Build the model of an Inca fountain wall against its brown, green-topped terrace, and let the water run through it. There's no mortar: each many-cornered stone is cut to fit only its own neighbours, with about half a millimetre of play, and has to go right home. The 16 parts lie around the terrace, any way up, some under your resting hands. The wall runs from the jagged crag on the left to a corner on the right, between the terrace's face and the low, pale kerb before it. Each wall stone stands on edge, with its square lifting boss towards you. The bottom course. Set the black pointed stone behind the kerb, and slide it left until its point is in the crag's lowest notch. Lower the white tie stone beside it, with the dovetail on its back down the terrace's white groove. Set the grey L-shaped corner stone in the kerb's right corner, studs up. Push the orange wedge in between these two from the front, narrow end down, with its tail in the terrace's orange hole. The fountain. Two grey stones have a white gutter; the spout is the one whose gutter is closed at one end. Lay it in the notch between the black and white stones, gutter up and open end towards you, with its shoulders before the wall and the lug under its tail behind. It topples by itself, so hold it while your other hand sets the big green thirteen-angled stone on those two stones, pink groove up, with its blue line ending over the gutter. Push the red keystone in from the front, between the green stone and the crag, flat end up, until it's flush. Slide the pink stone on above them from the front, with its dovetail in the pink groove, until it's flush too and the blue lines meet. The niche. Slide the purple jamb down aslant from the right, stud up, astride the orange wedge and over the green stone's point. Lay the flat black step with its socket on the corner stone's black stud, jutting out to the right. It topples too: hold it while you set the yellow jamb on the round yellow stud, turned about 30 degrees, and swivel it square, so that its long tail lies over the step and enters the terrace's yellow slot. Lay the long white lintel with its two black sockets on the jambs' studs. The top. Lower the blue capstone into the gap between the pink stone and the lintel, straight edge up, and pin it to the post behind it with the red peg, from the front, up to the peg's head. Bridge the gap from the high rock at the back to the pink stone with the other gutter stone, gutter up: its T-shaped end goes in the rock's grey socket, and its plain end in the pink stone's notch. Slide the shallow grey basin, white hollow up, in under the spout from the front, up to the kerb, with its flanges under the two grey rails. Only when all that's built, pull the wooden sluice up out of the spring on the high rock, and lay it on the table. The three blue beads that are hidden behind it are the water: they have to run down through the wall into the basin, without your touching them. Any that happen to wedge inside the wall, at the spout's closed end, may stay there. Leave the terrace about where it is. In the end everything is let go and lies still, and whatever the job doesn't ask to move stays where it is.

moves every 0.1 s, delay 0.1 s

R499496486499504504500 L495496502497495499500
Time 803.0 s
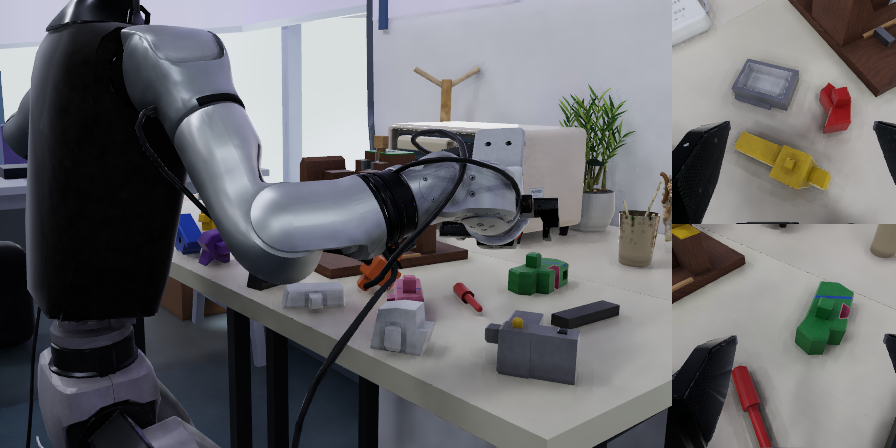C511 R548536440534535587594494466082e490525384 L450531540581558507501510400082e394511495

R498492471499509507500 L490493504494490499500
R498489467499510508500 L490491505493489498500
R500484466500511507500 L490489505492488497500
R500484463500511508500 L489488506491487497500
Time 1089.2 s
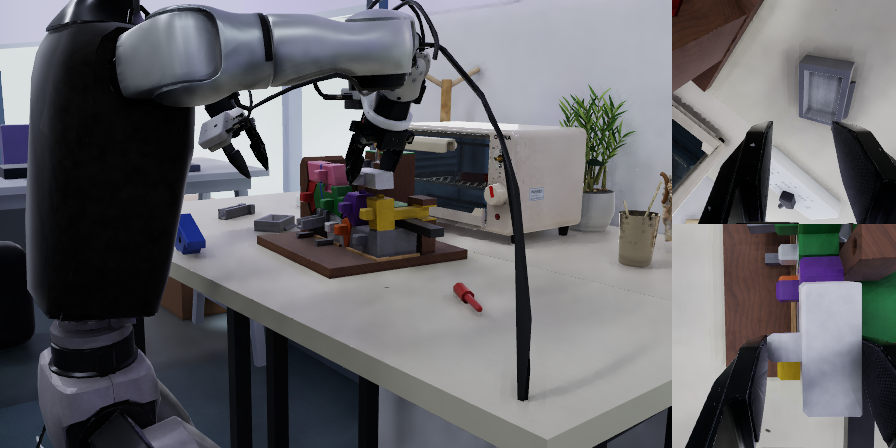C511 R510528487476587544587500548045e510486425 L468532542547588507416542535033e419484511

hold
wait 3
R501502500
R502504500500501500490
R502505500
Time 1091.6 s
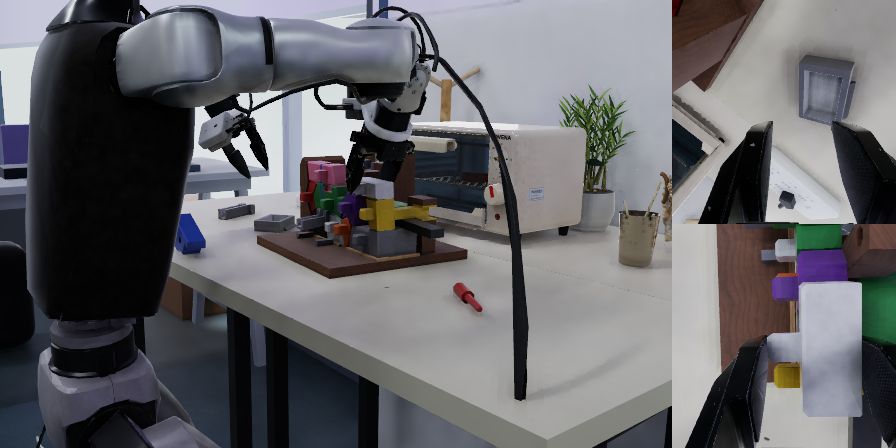C511 R511532487476587544588501548045e510489425 L468532542547588507416542535033e418484510

R500502499
R501501499
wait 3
R500500500 L491499488496496501500
R500498501501500500490 L483499476491493502500
R500498501501500500520 L482501467485490502511
R500498501501500500520 L487504465482489502511
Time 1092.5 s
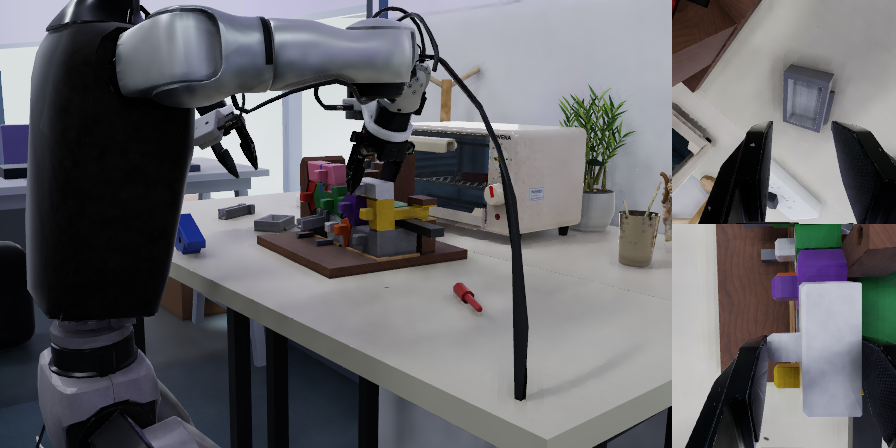C511 R511532487476587544588501548049e510489425 L462532536543590504412541525037e413482508

R500498501501500500515 L487506468482488503507
R500497501 L486506469482487504500
R501494500 L486507470481488505500
R502491498 L486507471481487506500
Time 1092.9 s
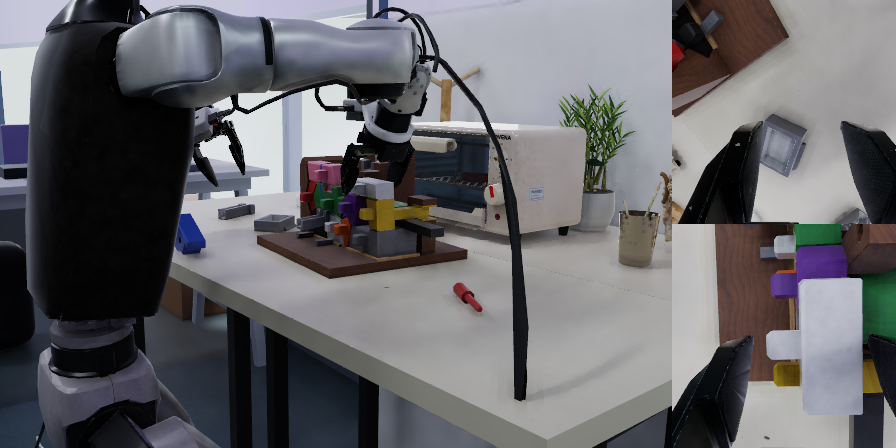C511 R511532487476587544588501547063e510488425 L458534527540592493409540506044e408479506

R505479492 L487507474482488506500
R507468486 L488507476483488506500
R504472489 L492505483488492504500
R507484482501500501500 L493504486489492504500
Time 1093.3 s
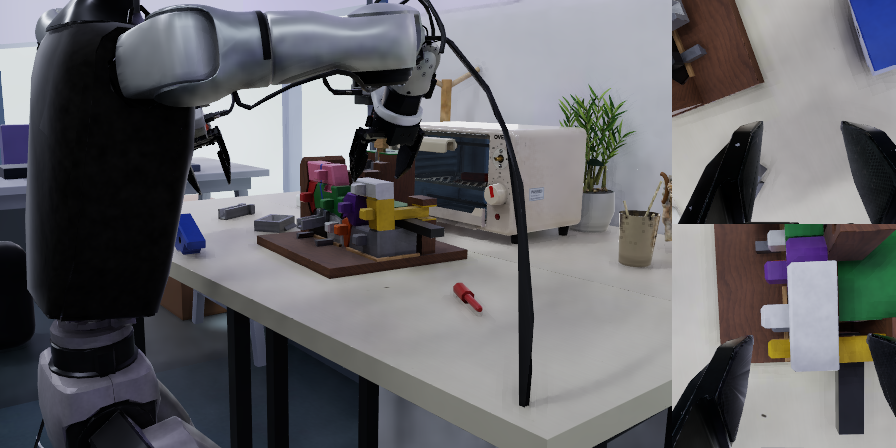C511 R514526483478587544589499546063e511485421 L453536519535592480406532486044e406478504

R512493474501501502500 L493504487489493505500
R517495468502503501500 L492505486488492505500
R515498468502503501500 L492505487488492505500
R514500468503503501500 L492505487488491505500
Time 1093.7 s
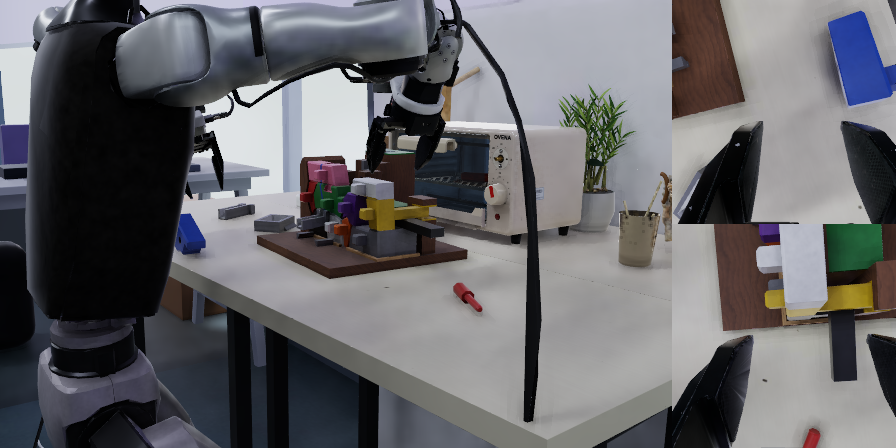C511 R520523474479586546591500542063e512483413 L451537514532590471407525474044e405478503

R514500469503503502500 L493504488488491505500
R515500469503502502500 L493504488487492506500
R516500469503502501500 L494504489487492506500
R517501469503503501500 L494505490487492505500
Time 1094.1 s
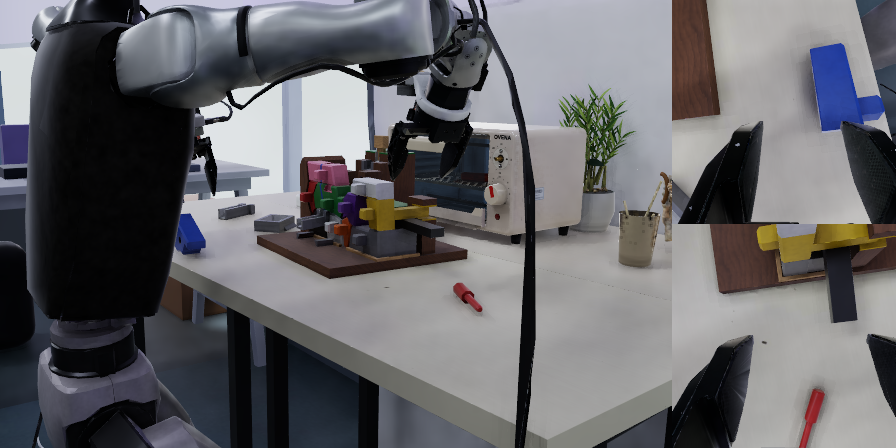C511 R526524461480585549593500537063e512484401 L448538510529587461408515463044e405478503

R518502469503503500500 L493507488489492505500
R519502468503503501500 L493509485489493505500
R520502468503503500500 L492510482490494505500
R520502468503503500500 L495507488493495503500
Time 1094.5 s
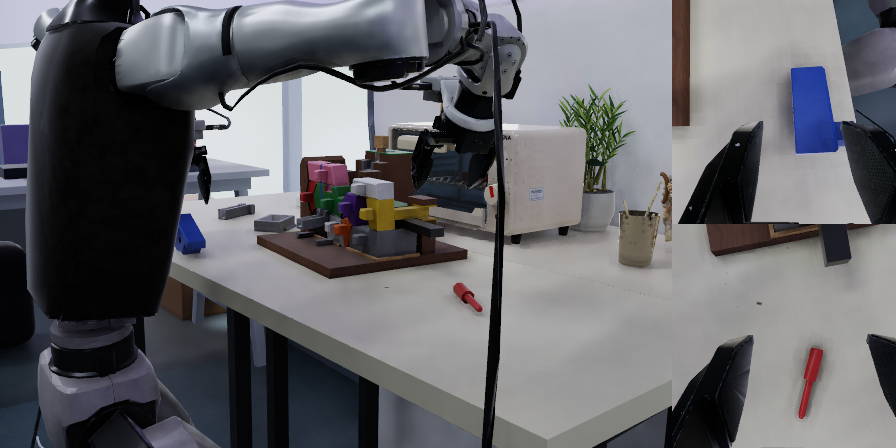C511 R533526448482584552595501532063e509485392 L446541505528583452411503454044e405478504

R521503467503504500500 L497504494497497501500
R521503467503504500500 L499502499
R521503467503505500500 L498501499
R521504467503505500500 L498501499
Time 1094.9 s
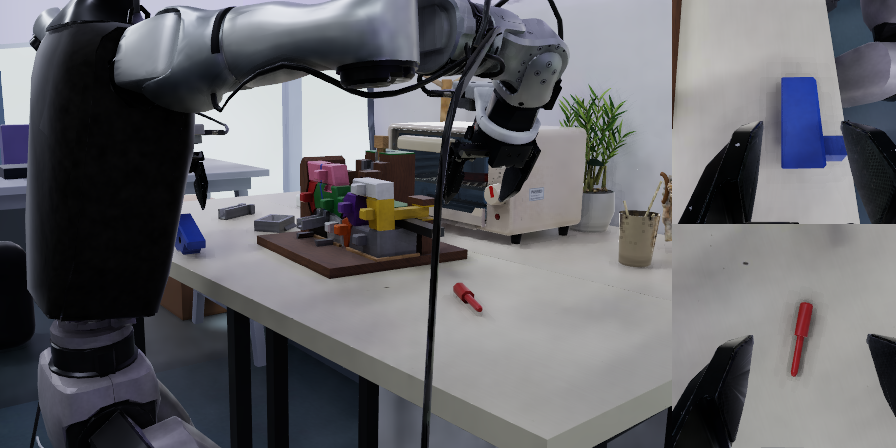C511 R539528437484582554596501528063e507487388 L445542504529582450413501452044e405478504

R520503468503505500500 L498501499
R514501478503503500500
R511502482503502500500
R509503486502502501500
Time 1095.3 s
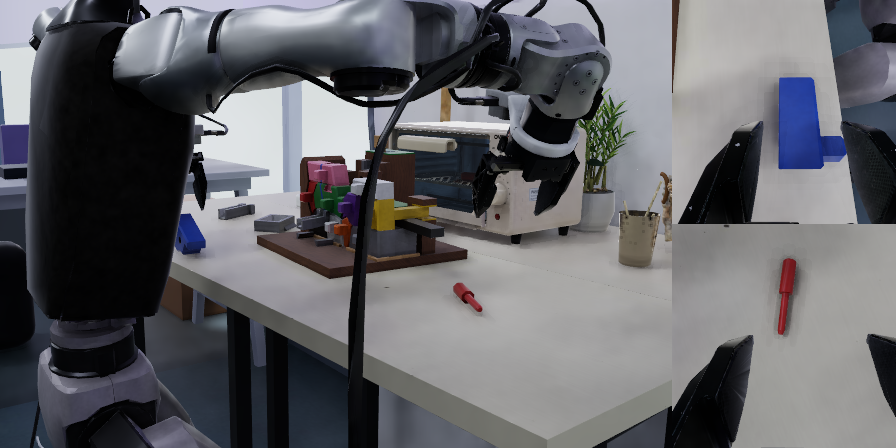C511 R545529427487582556597500523063e507488387 L445542504528582450413501451044e405478503

R509505486
R508503488
R506503489502501500500
R505502490
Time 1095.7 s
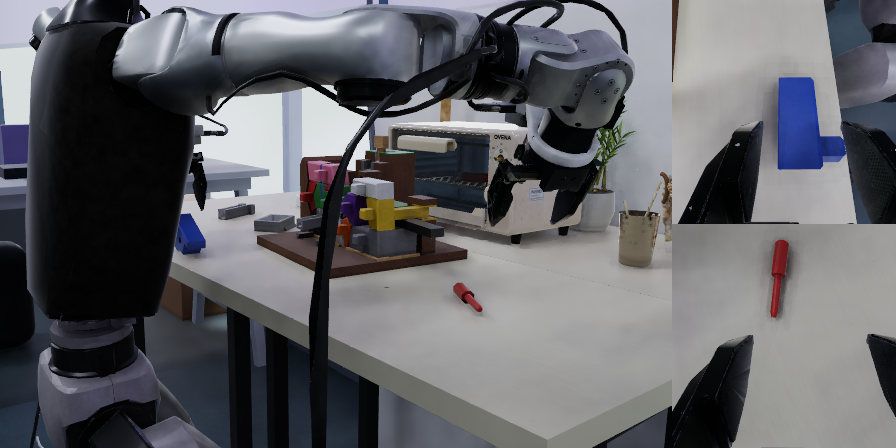C511 R548531423487581557598501521063e508490389 L445542504528582450413501451044e405478503

R504503492502501501500
R504503494
R504503493501502501500
R503502492
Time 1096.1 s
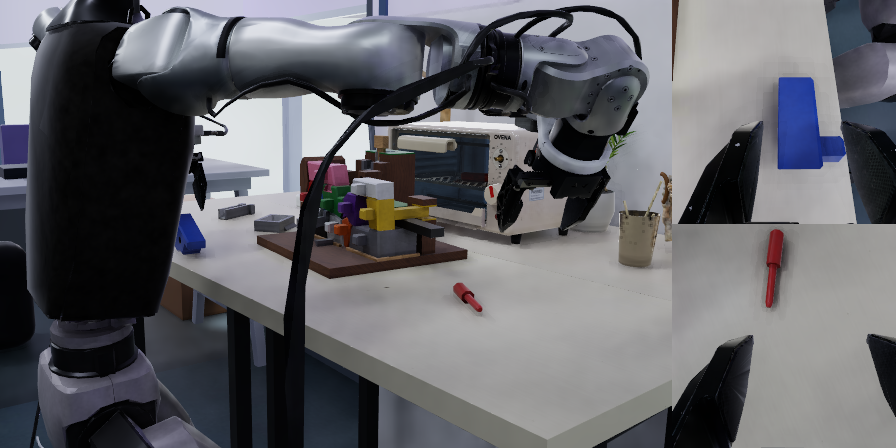C511 R550531420487580558598500520063e509492391 L445542504528582450413501451044e405478503

R501502495
R500501498
hold
hold
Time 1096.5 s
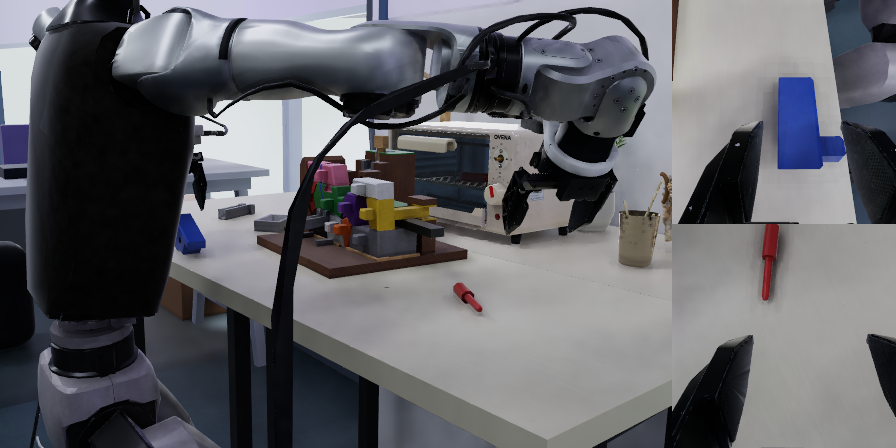C511 R551532419488580559598500519063e509493392 L445542504528582450413501451044e405478503

hold
hold
L502509496
L504515493
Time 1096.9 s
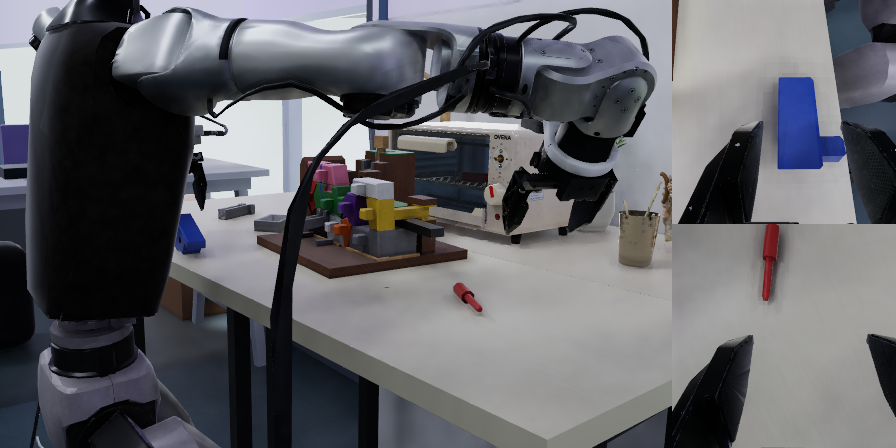C511 R551532419488580559598500519063e509493392 L445542504529582450413501451044e405479504

L504516492499500501500
L503514492
L503513493
L503512493
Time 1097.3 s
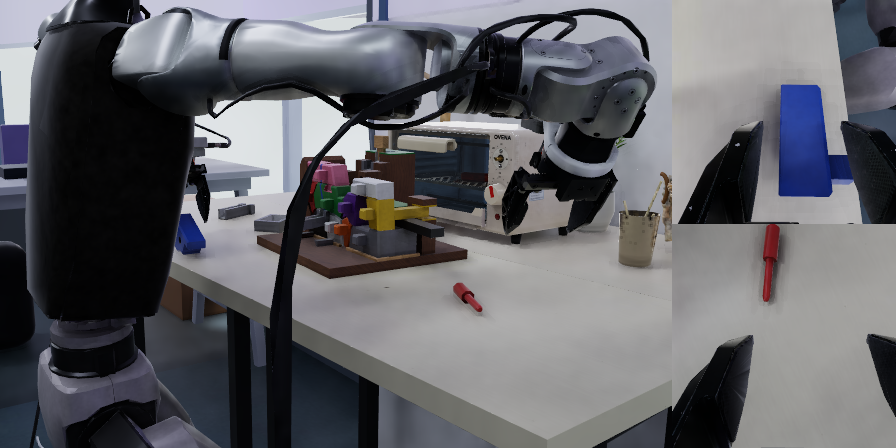C511 R551532419488580559598501519063e509493392 L447547502529581450414500449044e406480505

L503510494
L501506496
L501506496
L501507496
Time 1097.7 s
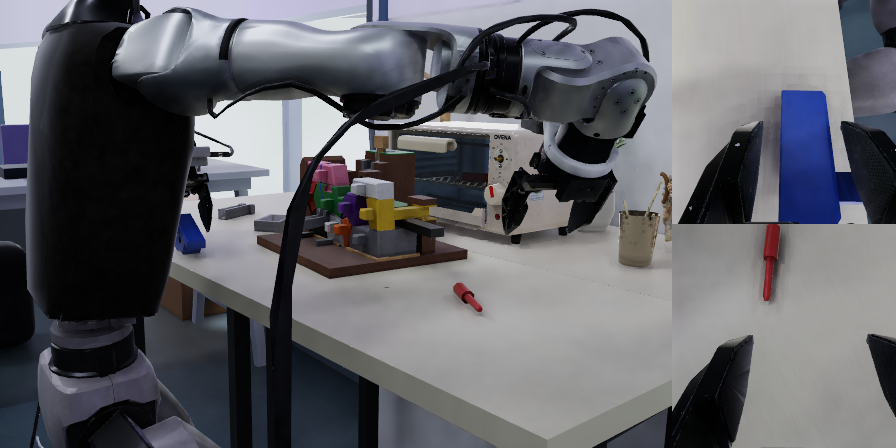C511 R550532419488580559598501519063e509493392 L448550500529582450414500449044e407482506

L502508495
L501506495
L501505496
L500503497
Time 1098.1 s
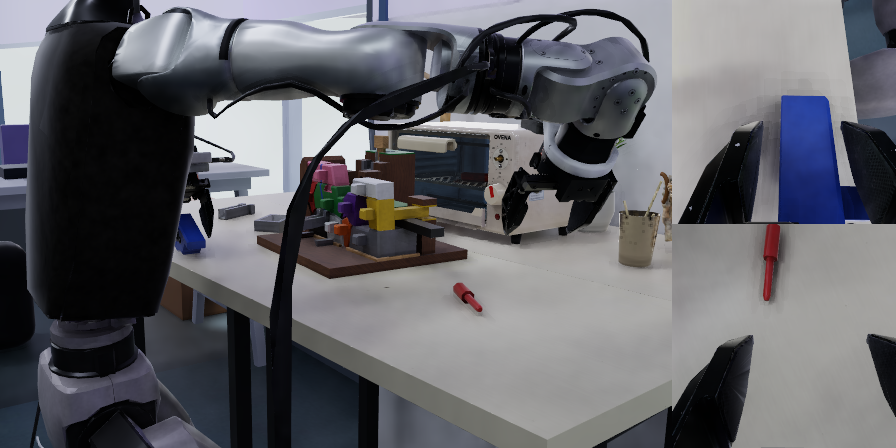C511 R550532419488580559598501519063e509493392 L448551499529582450414500449044e408482506

L500502498
hold
hold
hold
hold
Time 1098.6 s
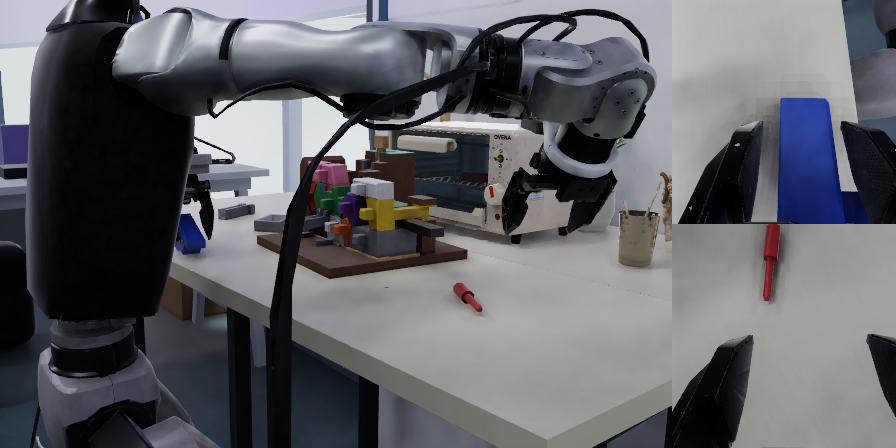C511 R550532419488580559598501519063e509493392 L448552499529582450414500449044e408483506

L500500499500501500471
L500500500500501500471
L500500500500500499482
L500500500500500499489
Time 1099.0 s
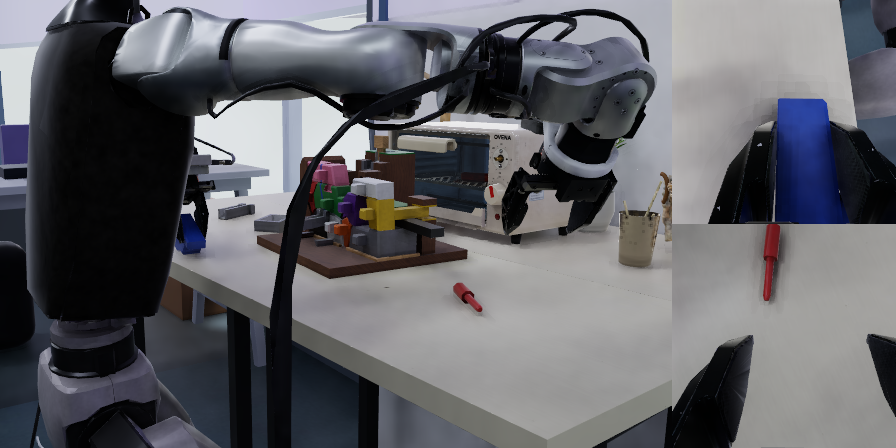C511 R550532419488580559598501519063e509493392 L448552498529582450413500450028e408483506

L500500499500500499489
L500500500500500500489
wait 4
L500494500
L500488500
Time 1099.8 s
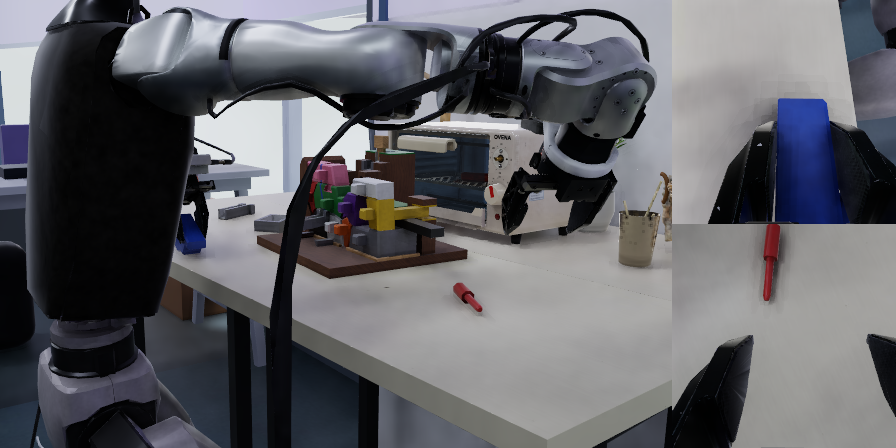C511 R550532419488580559598501519063e509493392 L448552498529582450413500450028e408483506

L508484489498506500490
L519483476496511499490
L518488478496510499490
L518491475497508499490
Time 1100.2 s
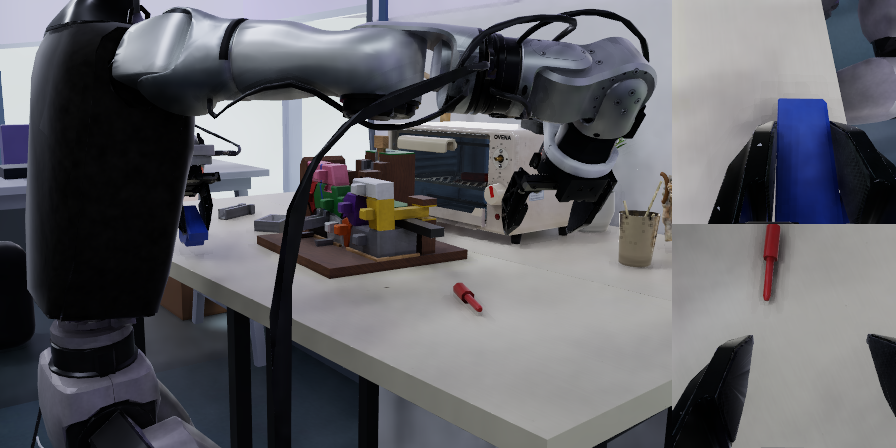C511 R550532419488580559598501519063e509493392 L451548494524581446409499457028e408482506

L521493472498507500490
L524493468498508499490
L524494468498508500490
L524495467499507499490
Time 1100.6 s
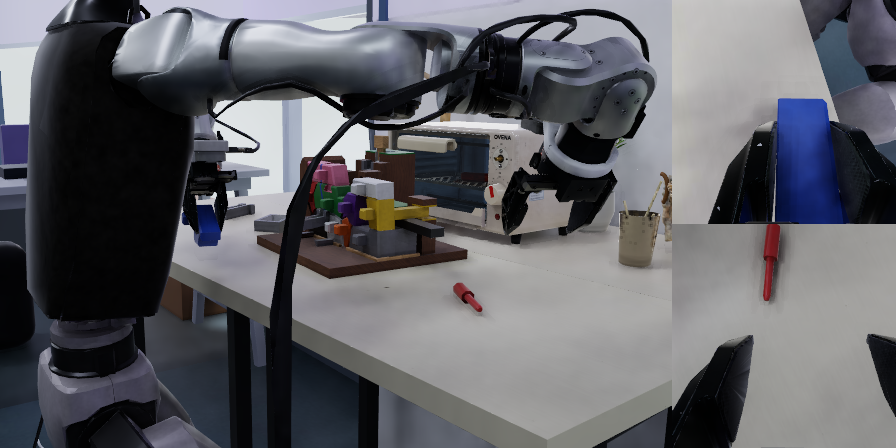C511 R550532419488580559598501519063e509493392 L457546485518580442406498467028e412484508

L524495468499507499490
L523496468500507499490
L524497467501508499490
L523498469501508499490
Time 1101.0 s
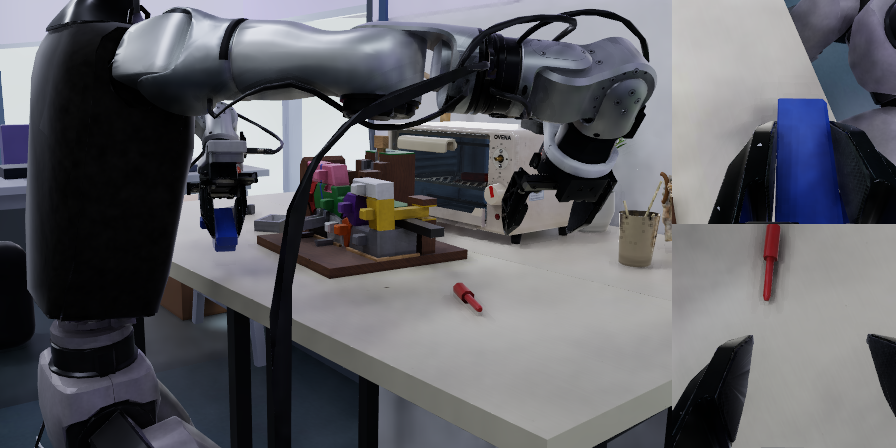C511 R550532419488580559598501519063e509493392 L465546473513579440403498477028e420488511

L520501474502510499490e532519503
L516502480503510499490e528518500
L516502485504510497490
L514500493505507496490
